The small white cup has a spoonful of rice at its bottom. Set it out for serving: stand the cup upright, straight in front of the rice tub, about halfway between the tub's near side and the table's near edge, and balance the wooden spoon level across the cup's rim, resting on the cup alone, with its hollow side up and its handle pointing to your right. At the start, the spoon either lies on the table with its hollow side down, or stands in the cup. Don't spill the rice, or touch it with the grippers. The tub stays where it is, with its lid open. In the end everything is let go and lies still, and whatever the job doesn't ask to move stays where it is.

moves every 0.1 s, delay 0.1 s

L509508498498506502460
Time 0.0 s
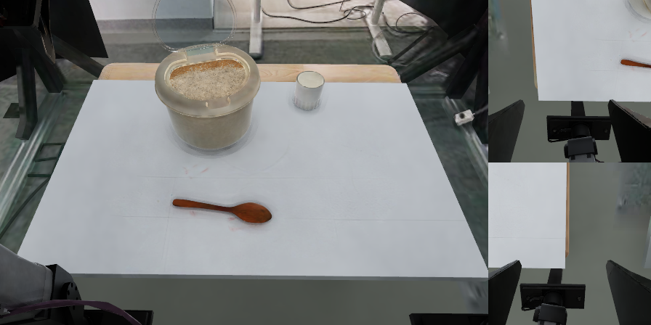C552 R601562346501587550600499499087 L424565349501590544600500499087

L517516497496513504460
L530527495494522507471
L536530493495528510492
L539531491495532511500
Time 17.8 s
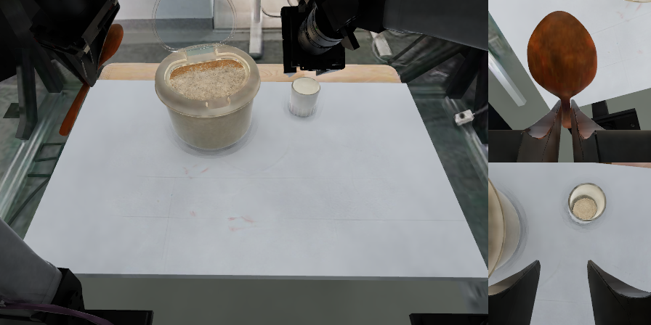C552 R523596380496571571600499506048 L441581356506595530591507459009

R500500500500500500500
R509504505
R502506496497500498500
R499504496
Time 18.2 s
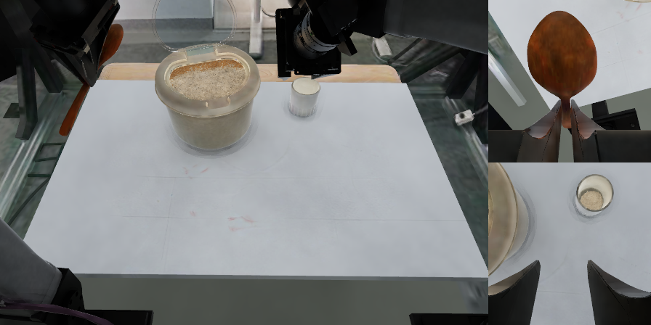C552 R521595378496570572600500506048 L441581356506595530591507459009

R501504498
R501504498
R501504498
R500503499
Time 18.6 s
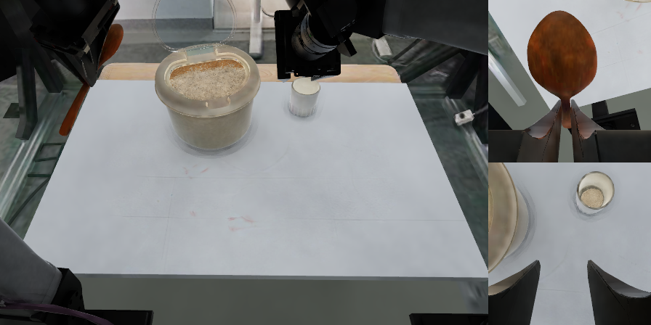C552 R521595378496570571600499506048 L441581356506595530591507459009

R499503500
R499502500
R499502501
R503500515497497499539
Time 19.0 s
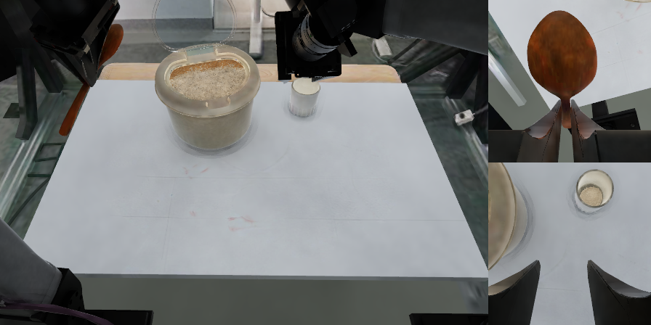C552 R522596377496571571600499506048 L441581356506595530591507459009

R507499529494494498539
R511510548491489497521
R518524559489486497500
R517540554490484497500
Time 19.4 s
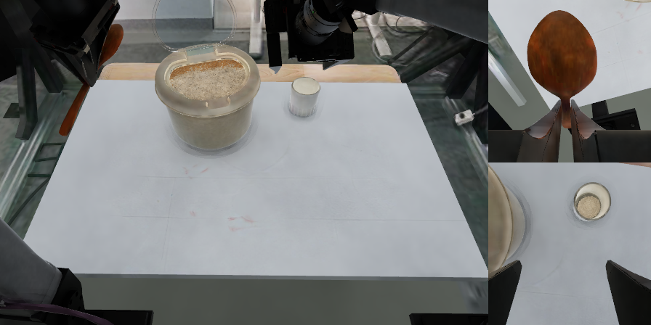C552 R524596387494575566599498510086 L441581356506595530591507459009

R512547543491483498500
R505541530493485499500
R501531525496487501500
R501521520498490502500
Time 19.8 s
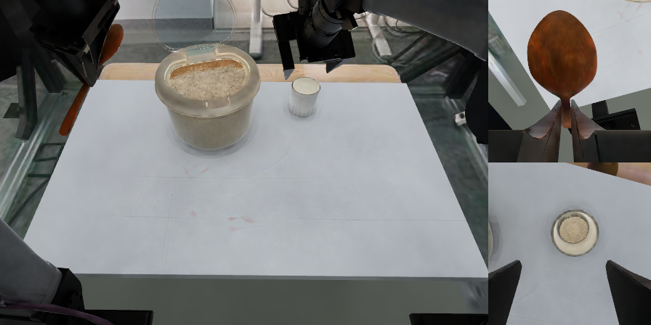C552 R529611399490582556598497522086 L441581356506595530591507459009

R502516518499492502500
R502510514500495501500
R501506510501496501500
R500503508
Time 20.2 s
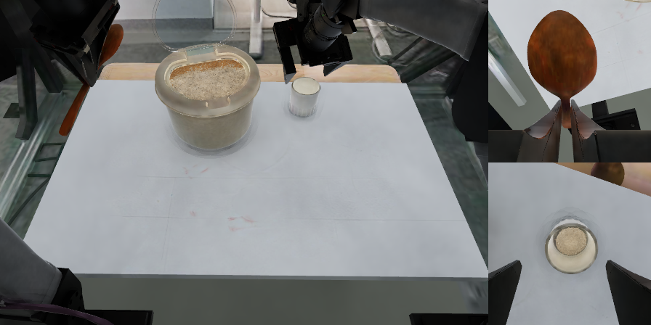C552 R530615403486583554596499527086 L441581356506595530591507459009

R501503507
R502503505
R502503506
R503504504
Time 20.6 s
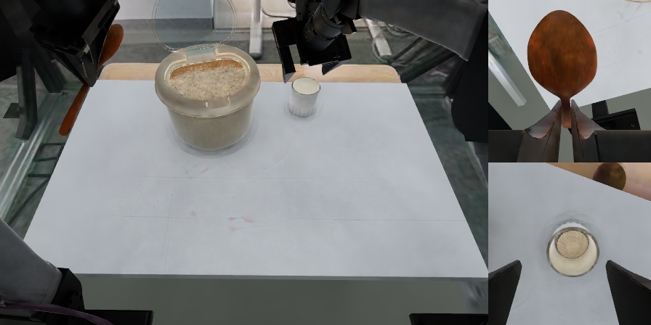C552 R529615404485583554596499529086 L441581356506595530591507459009

R502504504
R501502502
hold
hold
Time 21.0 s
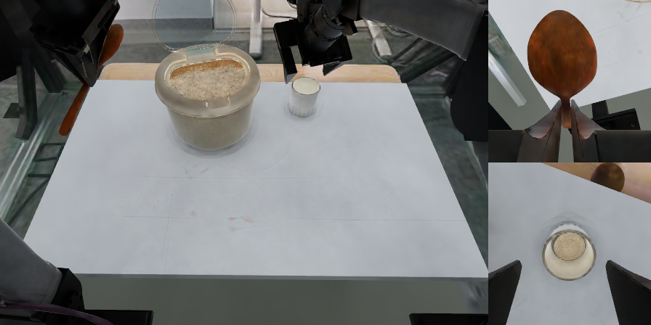C552 R530616404484583554596499529086 L441581356506595530591507459009

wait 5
R501510506500501500500
R503519511501502501500
R504528509
R506534501
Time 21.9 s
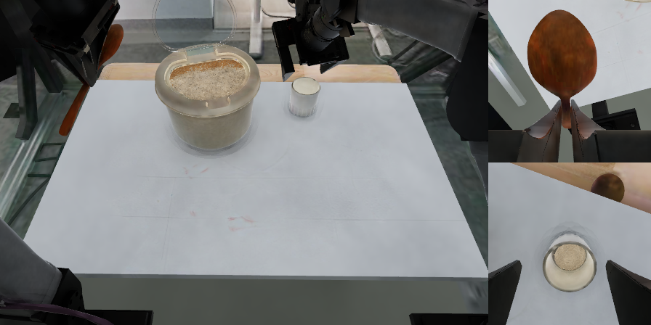C552 R529617408483580557596500529086 L441581356506595530591507459009

R506536493496501498500
R505535490495501498500
R505530489495500498500
R504525490495500498500
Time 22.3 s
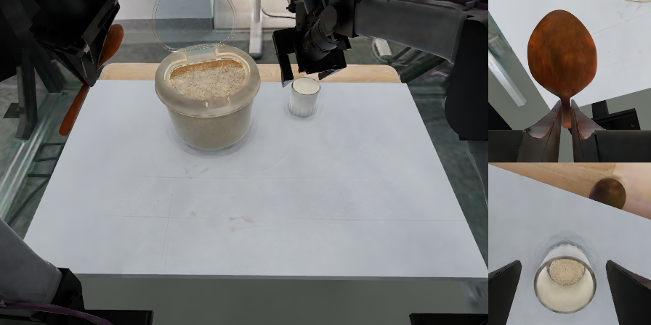C552 R530624410483579559596500528086 L441581356506595530591507459009

R504520491495501498500
R504517491496501498500
R504515492496501498500
R504514492496500498500
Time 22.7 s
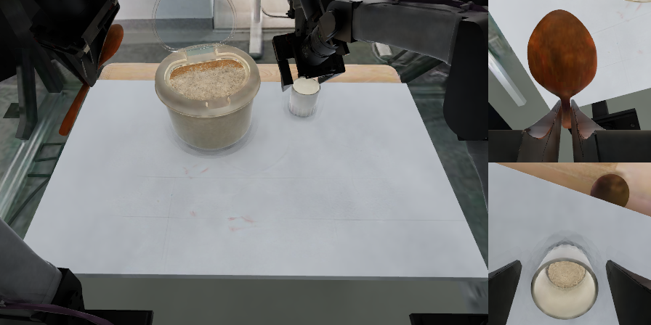C552 R530626409483580558596500528086 L441581356506595530591507459009

R504513491496500499500
R504513491496500498500
R503511493497501499500
R502506496
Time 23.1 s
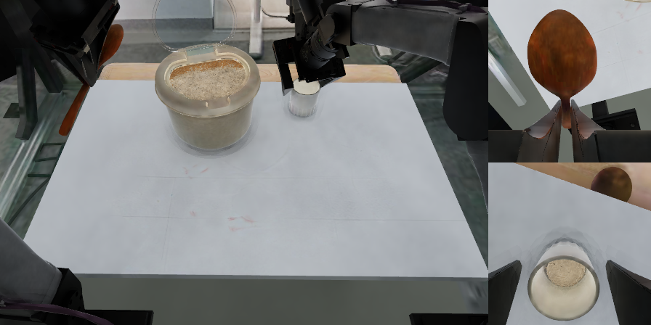C552 R531628408484581556596500528086 L441581356506595530591507459009

R501503497
hold
R499497501
R499497501
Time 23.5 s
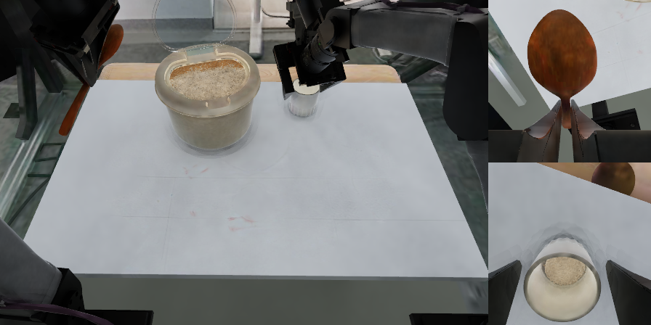C552 R531630407484582555596499528086 L441581356506595530591507459009

R499497501
R499498500
R499498500
R499498500
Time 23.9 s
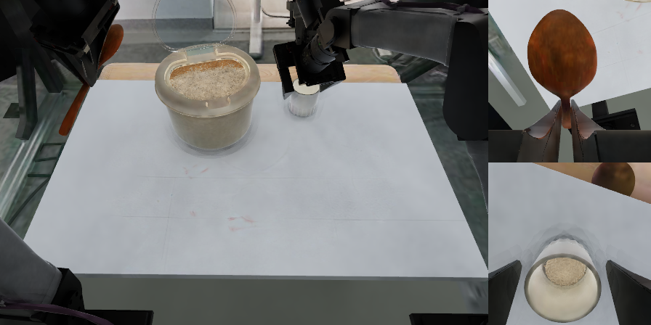C552 R531630407484582555596500528086 L441581356506595530591507459009

hold
R500498500
hold
R500498500500499500461
R500498500500499500461
R500498500500499500479
R500498500500500500487
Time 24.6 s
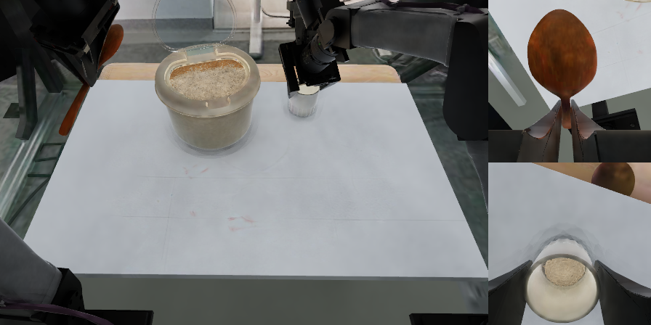C552 R531630407484582555596500528062 L441581356506595530591507459009

R500498500500500500487
R500498500500500500487
R500498501
R500498501
R500498501
R500498501
R500498501
R500498501
R500498501
R499498501
R499498501
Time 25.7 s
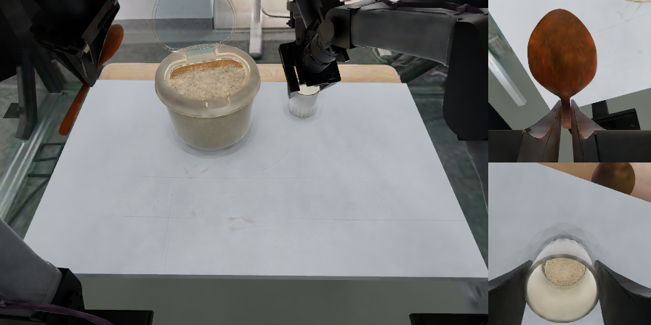C552 R531630407485582555596500528062 L441581356506595530591507459009

R499498502
R499498502
R499498502
R499498502
R499498502
R498492505
R497485507
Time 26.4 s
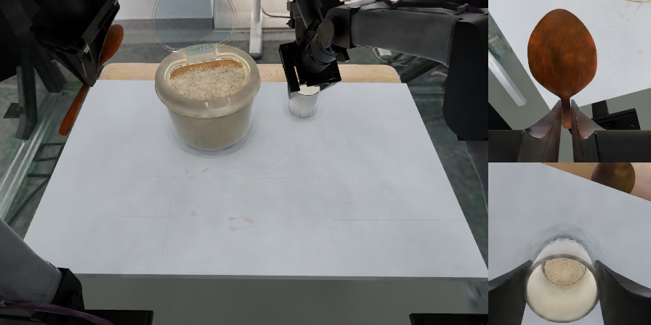C552 R531629407485583554596500528062 L441581356506595530591507459009

R496476506
R497475502
R495473483499499499490
R492468467500498499490
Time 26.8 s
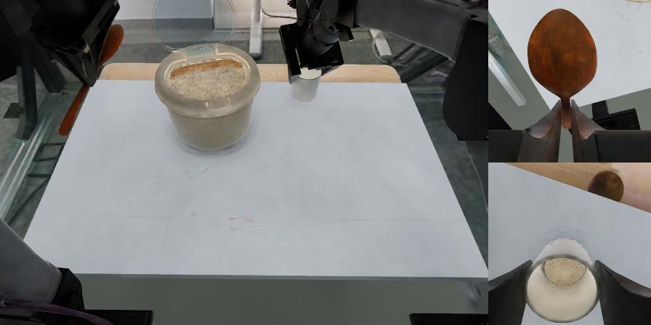C552 R531620408484582555596500528062 L441581356506595530591507459009

R491460451500497499490
R485445442502496501490
R481444439504497501490
R482454438503498501490
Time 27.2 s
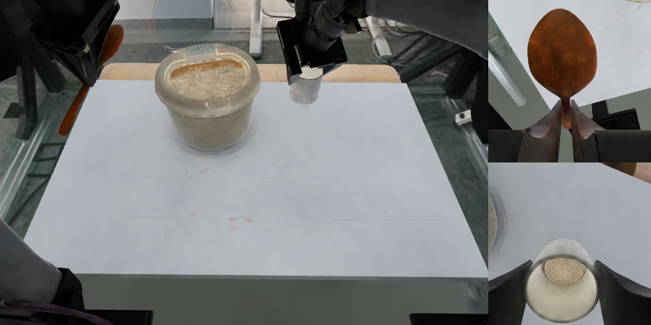C552 R527608394481583553595501532062 L441581356506595530591507459009

R479472437501499499490
R476486437499499498490
R470498438499499497490
R468504440500500498490
